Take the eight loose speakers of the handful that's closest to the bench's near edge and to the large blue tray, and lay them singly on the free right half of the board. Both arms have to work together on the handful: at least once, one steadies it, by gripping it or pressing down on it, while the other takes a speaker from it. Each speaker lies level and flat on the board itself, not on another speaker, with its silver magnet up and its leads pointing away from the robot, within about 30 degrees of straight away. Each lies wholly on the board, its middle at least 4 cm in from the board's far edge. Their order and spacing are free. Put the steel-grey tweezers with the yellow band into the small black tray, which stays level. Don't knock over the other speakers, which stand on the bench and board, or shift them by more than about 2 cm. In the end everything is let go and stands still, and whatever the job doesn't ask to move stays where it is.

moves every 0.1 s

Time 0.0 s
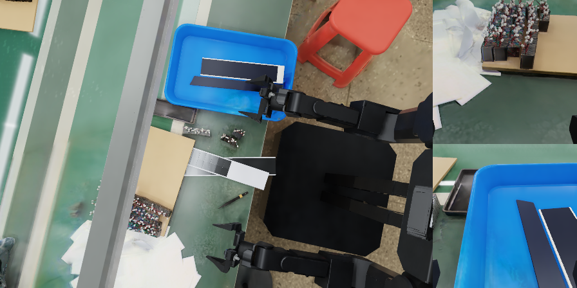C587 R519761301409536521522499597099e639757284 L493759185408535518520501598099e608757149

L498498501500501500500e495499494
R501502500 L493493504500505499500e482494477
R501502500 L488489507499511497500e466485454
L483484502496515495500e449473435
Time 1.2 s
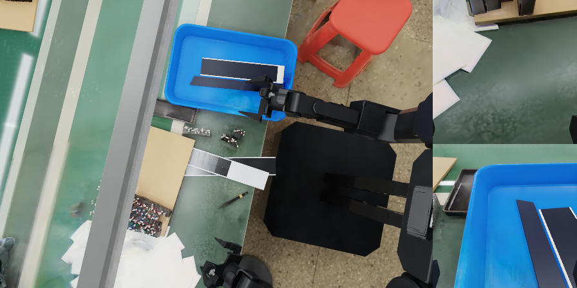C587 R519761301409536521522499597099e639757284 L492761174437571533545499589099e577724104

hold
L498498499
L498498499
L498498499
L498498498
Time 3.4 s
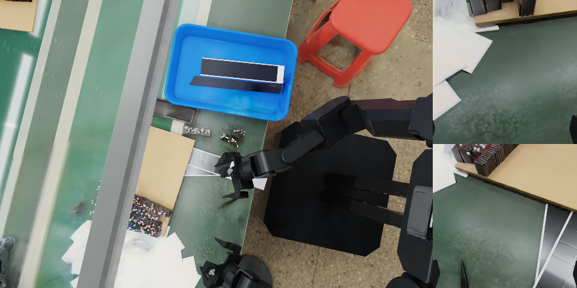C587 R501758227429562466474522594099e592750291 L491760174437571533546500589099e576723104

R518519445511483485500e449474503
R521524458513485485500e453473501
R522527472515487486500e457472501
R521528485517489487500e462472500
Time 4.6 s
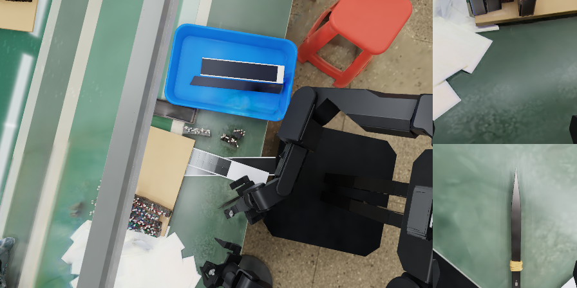C587 R518776213467593482454501589099e563730291 L491760174437571533546500589099e576723104

hold
hold
hold
hold
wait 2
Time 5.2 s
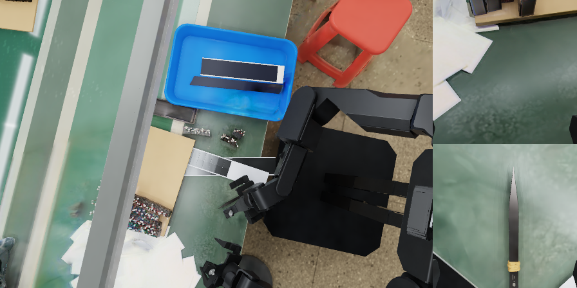C587 R518777213467593482454500589099e563729291 L491760174437571533546500589099e576723104

hold
hold
R499502501499499500460
R498504503499499499460
R498505505500500499460
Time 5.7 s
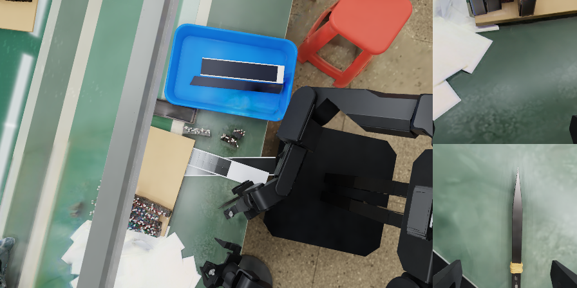C587 R518777213468593481452501588066e563729291 L491760174437571533546500589099e576723104

R498507506500500500475
R498508505500500500491
R500509507
R500510507
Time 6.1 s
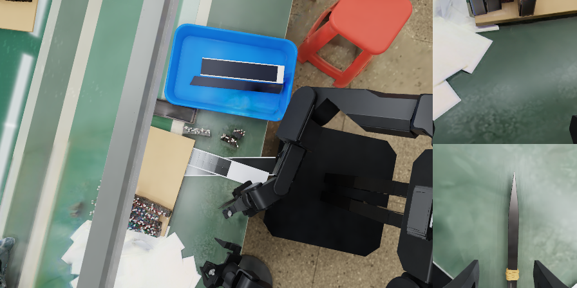C587 R516778213467592481451500587040e563729291 L491760174437571533546500589099e576723104

R501511505
R501511506
R503512505
R504513504
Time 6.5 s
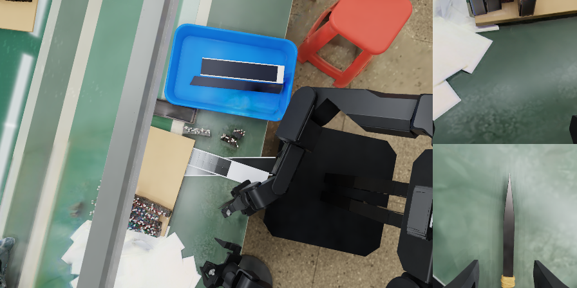C587 R515780214466592482452500588040e563730291 L491760174437571533546500589099e576723104

R504513503
R504513503
R504512503
R505512503
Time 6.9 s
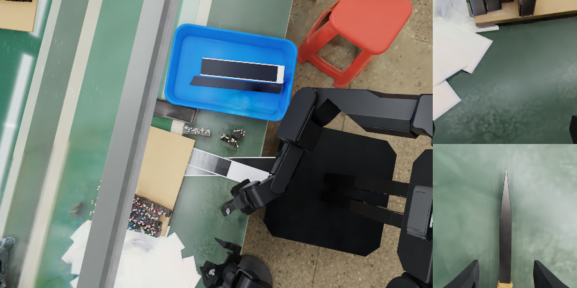C587 R515783214466592482452499588040e564730291 L491760174437571533546500589099e576723104

R505512503
R504512502
R504511502
R504508501
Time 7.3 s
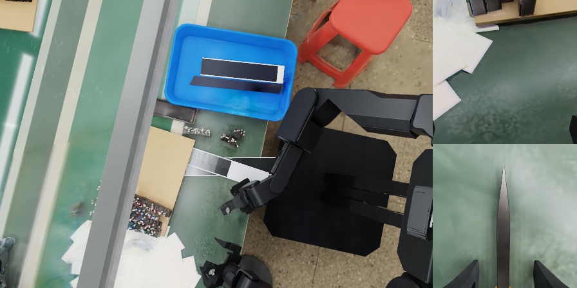C587 R515785215466592482452499588040e565731291 L491760174437571533546500589099e576723104

R500500500500500500500
hold
R500499500
R503500499
R503500499
R503500499499500499467
R503501499499500500467
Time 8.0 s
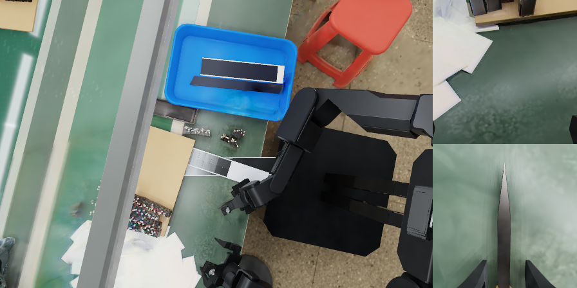C587 R515785215466592482452499588027e565731291 L491760174437571533546500589099e576723104

R502500499499500500480
hold
hold
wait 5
R501492500
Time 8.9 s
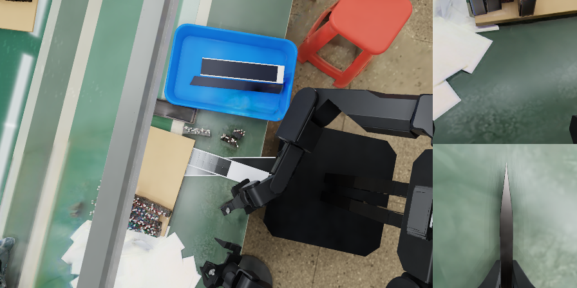C587 R515785214466592482452500588008e564731291 L491760174437571533546500589099e576723104

R501484500
R499465501
R495451503
R480444518500504504500
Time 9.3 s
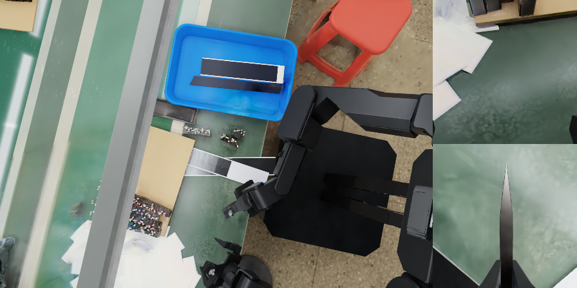C587 R517773214469593482453501588008e562728293 L491760174437571533546500589099e576723104

R472449532500508504500
R466472550500513502500
R462489558500516501500e498478532
R461500561500517499500e499480529
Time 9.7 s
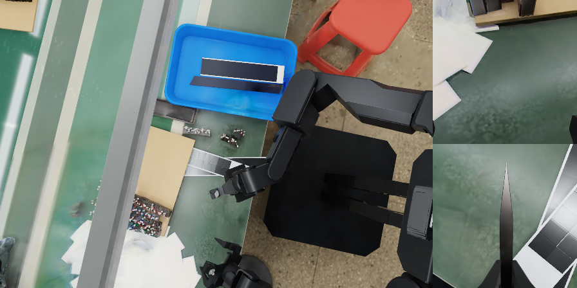C587 R508763227465592484465503594008e560721301 L491760174437571533546500589099e576723104

R456500565503517501500
R458502566502519500500
R460503565502519499500
R459501566502518499500
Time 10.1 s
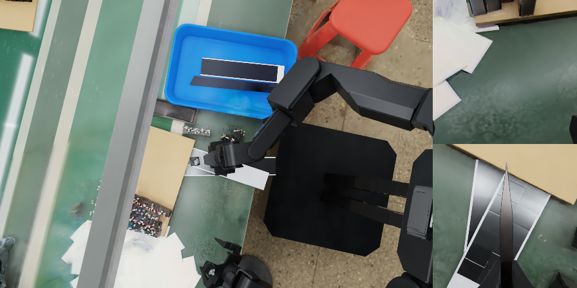C587 R492764251463593494487502599008e561716309 L491760174437571533546500589099e576723104

R458499567501519500500
R458499568501519500500
R461501568501519499500
R460505568502519499500
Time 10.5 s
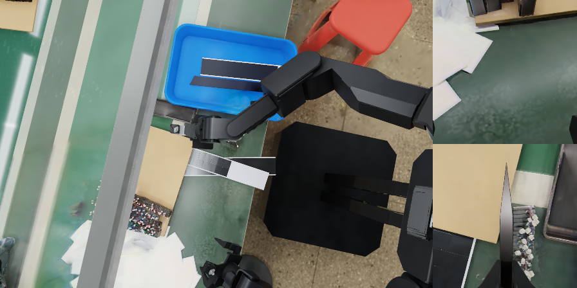C587 R479764269463593500506502600008e560712311 L491760174437571533546500589099e576723104

R460508566501518499500
R467524548501514498500
R474536528500509498500
R486537511499505497500
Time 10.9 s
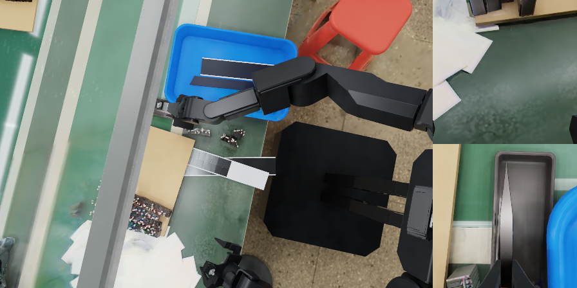C587 R465770287461592507521501598008e555708307 L491760174437571533546500589099e576723104

R493528510500505497500
R498515510501504498500
R499505507
R497498502
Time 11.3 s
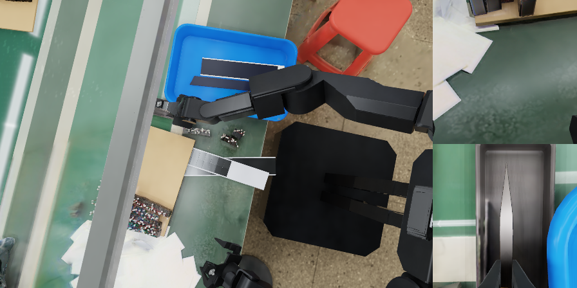C587 R464779290465593509524500597008e552709301 L491760174437571533546500589099e576723104

R497498501
R497497500
R497497500
R497497500
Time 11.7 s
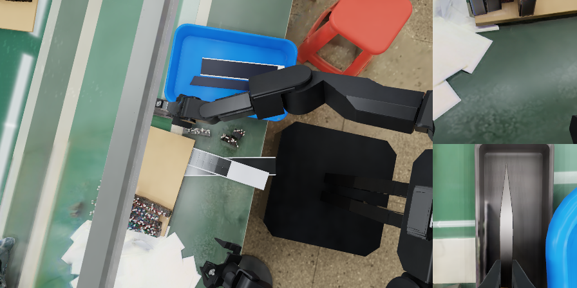C587 R464778290465593509525500597008e552709301 L491760174437571533546500589099e576723104

R498498500
hold
hold
hold
R500506499
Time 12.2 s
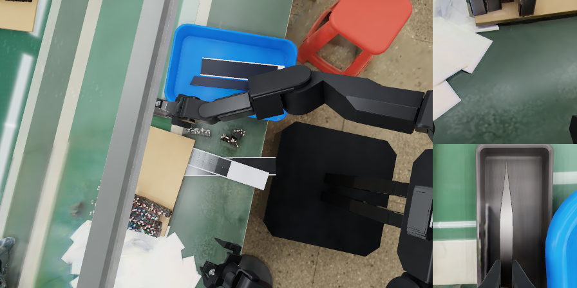C587 R463778290464593509525500597008e552708300 L491760174437571533546500589099e576723104

R500511499
R501515499500499499500
R502516500
R503515503
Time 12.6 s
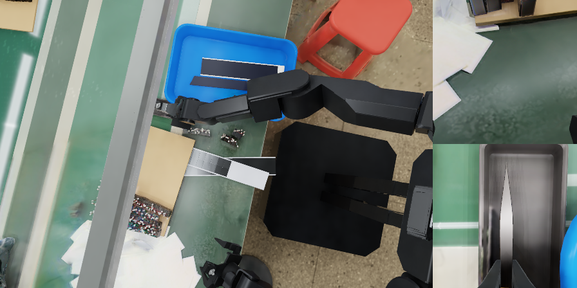C587 R463782289464593508523501597008e551709298 L491760174437571533546500589099e576723104

R503514502
R503509501
R503505500
R503504500
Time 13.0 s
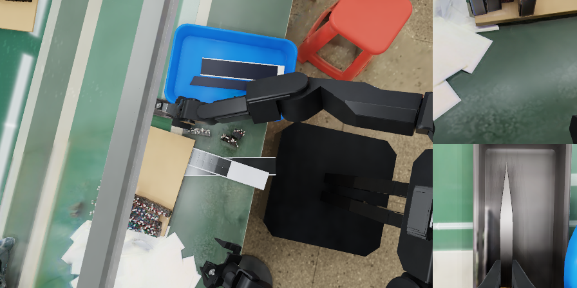C587 R463784289464593508524500597008e550709296 L491760174437571533546500589099e576723104

R502503500
R502503500
R502503501
R502502501
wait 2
R500500500500500500511
R501500499500500500511
R502493499500500500508
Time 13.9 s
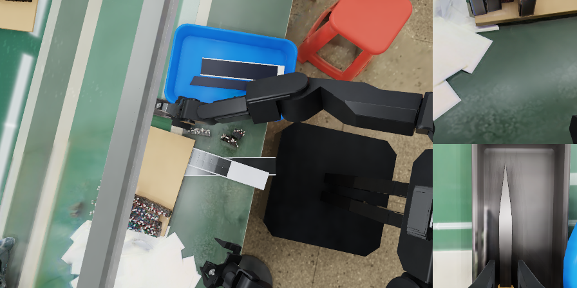C587 R463784289465593509525500597017e550709297 L491760174437571533546500589099e576723104

R502486499
R501469498
R502457502
R516456496500487504500
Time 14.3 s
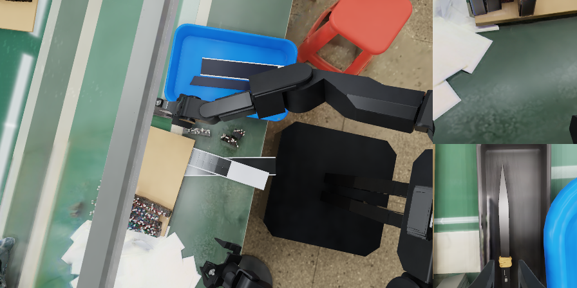C587 R466774289466594507524502597017e554708305 L491760174437571533546500589099e576723104

R533463489500476504500
R550479485501468503500
R563499482501463501500
R565505479501462501500
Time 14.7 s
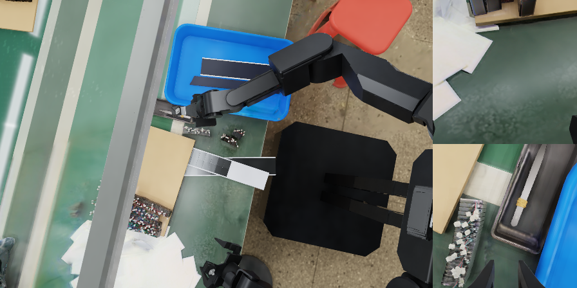C587 R480766285463593494488501599017e566709323 L491760174437571533546500589099e576723104

R563502482500464501500
R561499483500464501500
R562501485500464501500
R559503486500468500500
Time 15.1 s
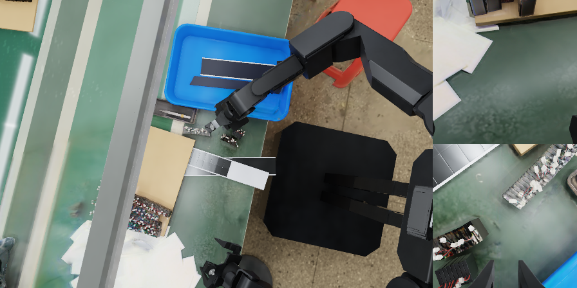C587 R505767278471592475437501577017e580706336 L491760174437571533546500589099e576723104

R555504489501473500500
R541503491501480500500
R530502494501486500500
R516502497500493500500
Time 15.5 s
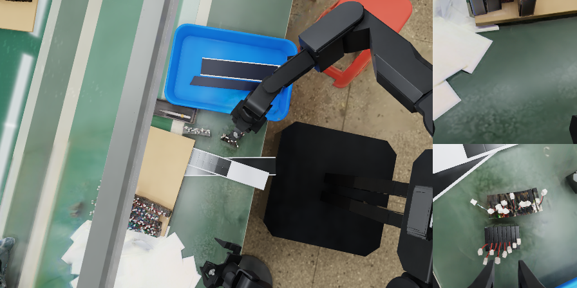C587 R518768275477592469420500560017e584704341 L491760174437571533546500589099e576723104

R509501500
R506502501
R506502501
R506502501
R506502501
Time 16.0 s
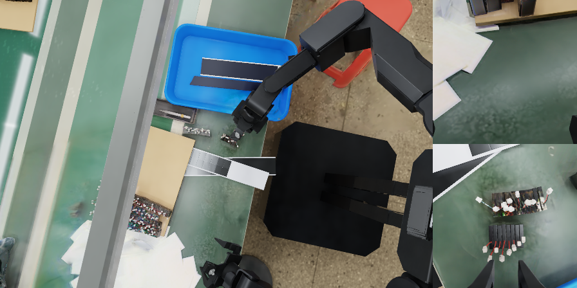C587 R519768274477592469419500559017e585703341 L491760174437571533546500589099e576723104

R505502501
R503501500
hold
hold
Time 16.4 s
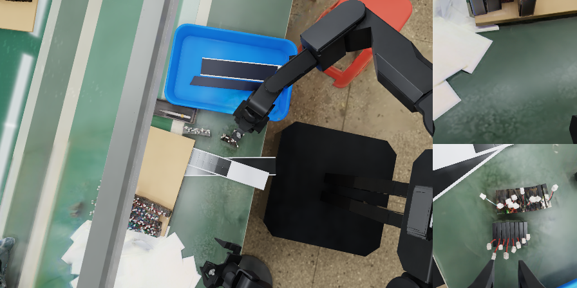C587 R520768274478592469419501559017e585703341 L491760174437571533546500589099e576723104

hold
hold
R498506499501499500534
R496512498501498500534
R494518495500498500522
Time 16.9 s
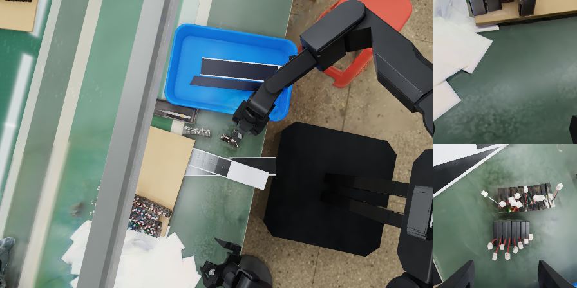C587 R520770275478592469418499557048e585704341 L491760174437571533546500589099e576723104

R492522494500499500505
R494524493
R495526495
R496524497
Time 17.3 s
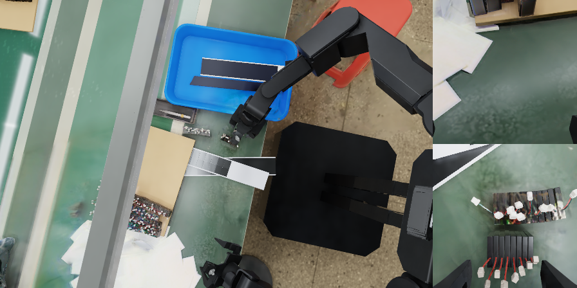C587 R519778273478592468417499556051e583707338 L491760174437571533546500589099e576723104

R497523498
R497514498
R497507498
R496501497
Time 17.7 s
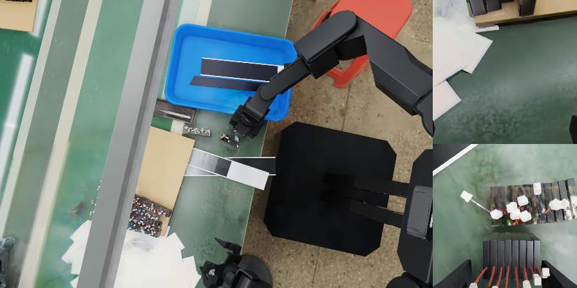C587 R519782273478592469417500556051e583709337 L491760174437571533546500589099e576723104

R496501496
R496500497
R497500499
R498499501
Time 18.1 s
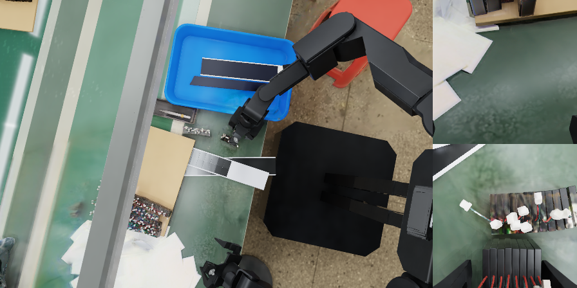C587 R518783272479592468417500556051e582709336 L491760174437571533546500589099e576723104

hold
hold
hold
R499499500500500500479
R499500499500500500479
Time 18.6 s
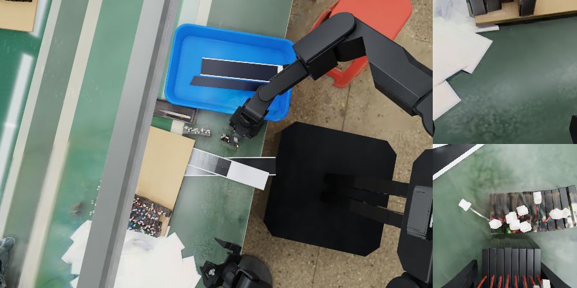C587 R518783272479592468417500556042e582709336 L491760174437571533546500589099e576723104

R500500499500500500488
hold
hold
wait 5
R501492501
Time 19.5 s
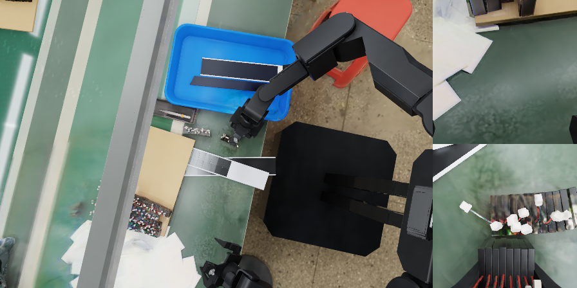C587 R518783272479593469417500556033e582709336 L491760174437571533546500589099e576723104

R502484503
R504467505
R502450509
R488452489499493503500
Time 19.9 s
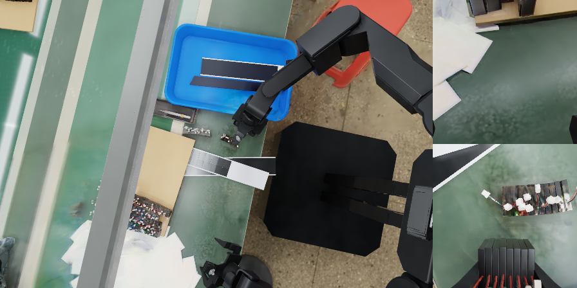C587 R521775273482593469417502556033e583706339 L491760174437571533546500589099e576723104

R477465465499485503500
R471484442498481501500
R468496440499481500500
R468503447501483499500
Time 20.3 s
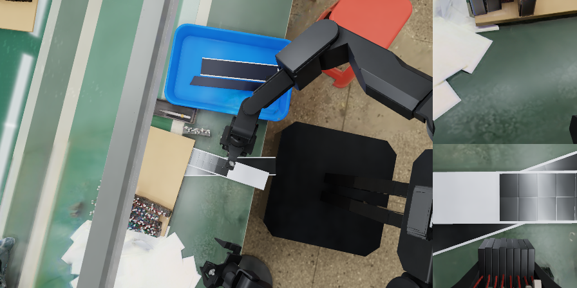C587 R511766252489592463404501530033e566703326 L491760174437571533546500589099e576723104

R466503452501484500500
R465505451501484500500
R465509452502485500500
R474527470502491500500
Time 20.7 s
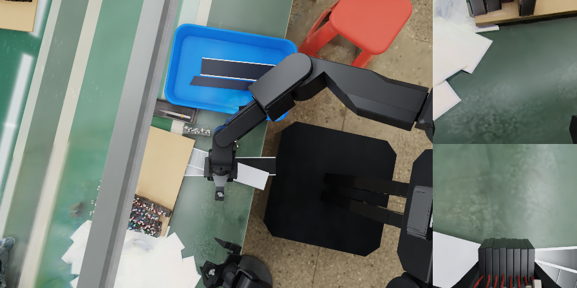C587 R499768230497592461400499504033e549700304 L491760174437571533546500589099e576723104

R484541489
R494541508502502498500
R501536511502502497500
R502518503
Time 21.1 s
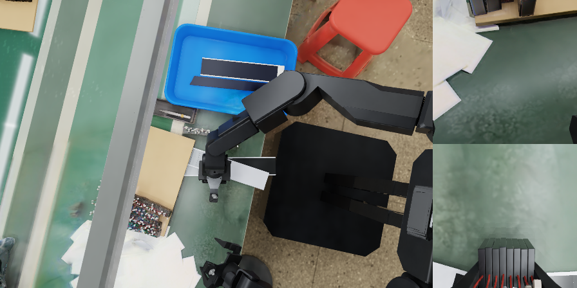C587 R496780230498593462400499504033e546702294 L491760174437571533546500589099e576723104

R501505498
R501501499
hold
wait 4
R501503500
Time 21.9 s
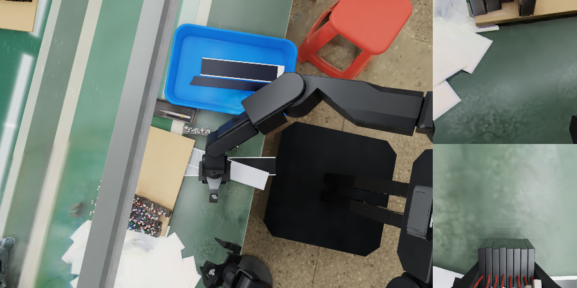C587 R496781230498593462400499503033e546702293 L491760174437571533546500589099e576723104

R501505500
R501506500
R501507499
R501507499
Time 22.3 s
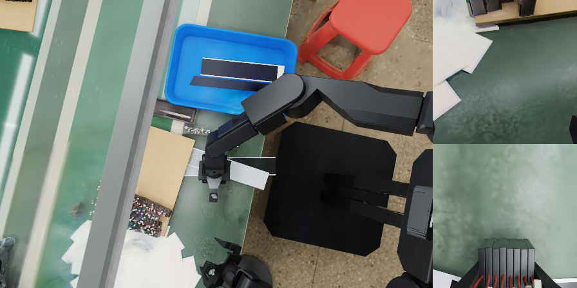C587 R496782230498592462400499504033e546703293 L491760174437571533546500589099e576723104

R501507499
R502507500
R502507500
R500500500
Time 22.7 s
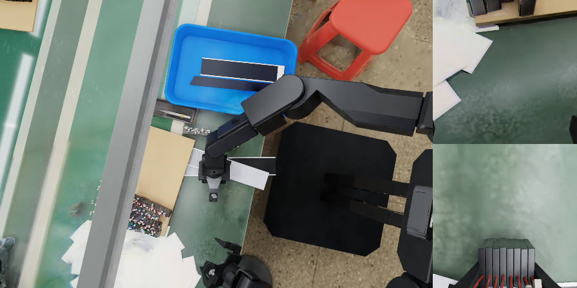C587 R496783230498592461400499503033e546703292 L491760174437571533546500589099e576723104

R500500500500500500500
R500499500
hold
hold
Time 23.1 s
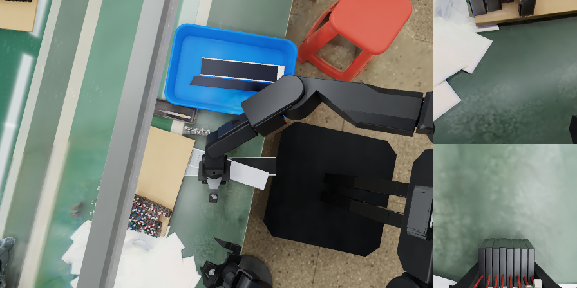C587 R496783230498592461400499503033e546703292 L491760174437571533546500589099e576723104

hold
R500500502500500500530 L500500500500500500465
R500500501500500500530 L500500500500500500465
R500500500500500500520 L500500500500500500478
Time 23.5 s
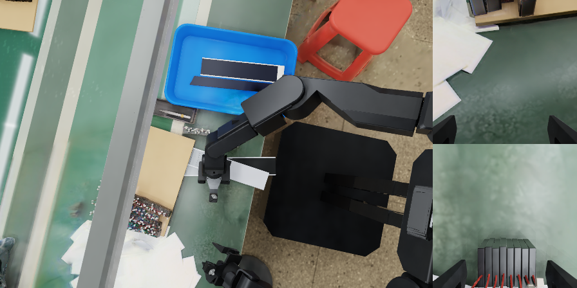C587 R496783230498592461400499503060e546703292 L491760174437571533546500589064e576723104

R500500500
hold
hold
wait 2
R500491500
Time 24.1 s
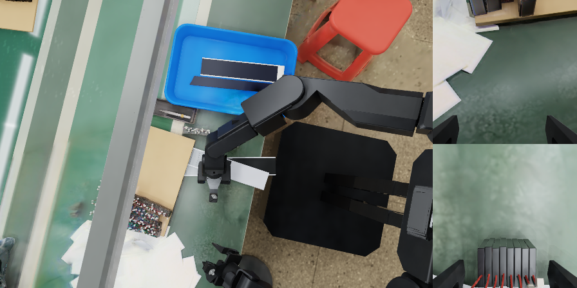C587 R496783230498592461400499503061e546703292 L491760174437571533546500589064e576723104

R500482500
R502464499497504502500
R502451500495509504500
R510460499490520508500
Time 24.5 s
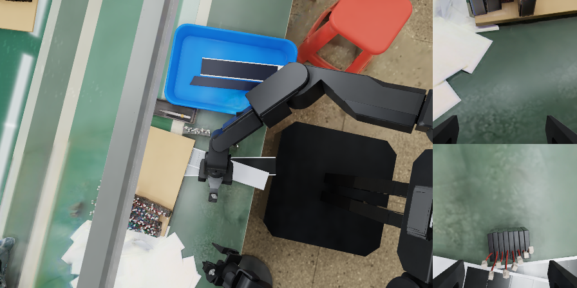C587 R497774231495592461401499512061e548702300 L491760174437571533546500589064e576723104

R517478496486530511500
R536496490483531510500 L500501508499499496500
R540503488483530509500 L500502517498497493500
R532494486483530511500 L498503539498494487500
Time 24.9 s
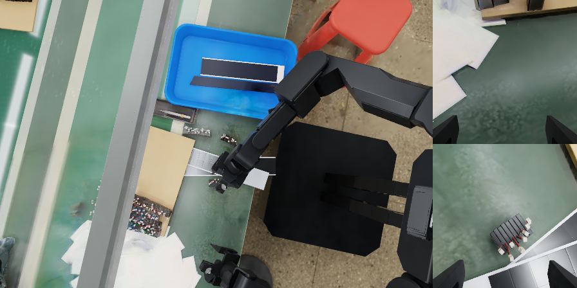C587 R502771232454579459425491566061e570722313 L491761175442577525540501592064e571725108

R523489490483532512500 L501508559498492480500
R520494491484533513500 L499507575498492477500
R520502489485533513500 L497509575496490474500
R516513480485530515500 L496511573495489473500
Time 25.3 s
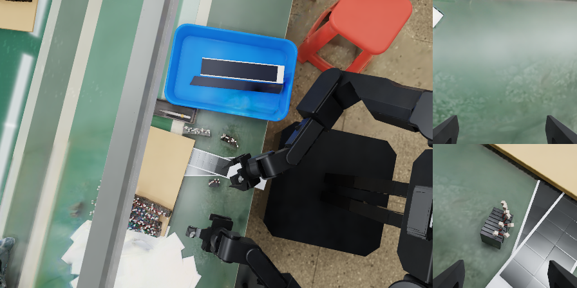C587 R507770233422558478469494595062e587741305 L491763199468594513525495597064e551729133

R506518481488530519500 L497513573494488472500e422457571
R493529490493526516500 L497514568492488473500e422435570
R486538494497522511500 L488509554485490478500
R481530502500513504500 L493519541491492484500
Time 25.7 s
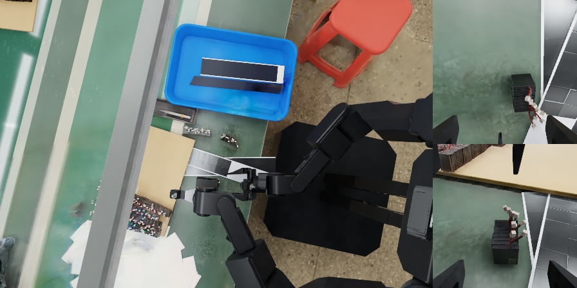C587 R505778228407536501502501600062e597753284 L489764225502600504508496600064e526712159

R480521502501505499500 L506532529495495490500
R485506505 L515540506496497493500e502506518
R489500505 L513536496497498495500e501503506
R495497497 L505517496497501500500
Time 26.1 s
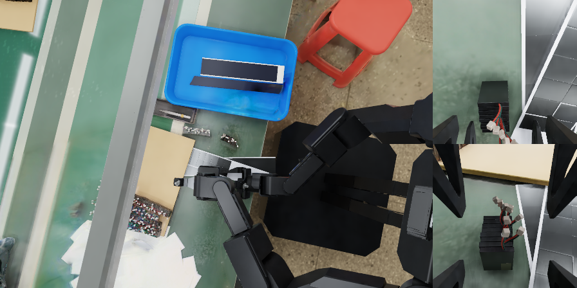C587 R501781230407536504505500600062e595753280 L493775230509600500506499600064e525712169

R496497497 L502507498
R497498498 L502505499
R497498498 L502505499
R497498499 L502505499
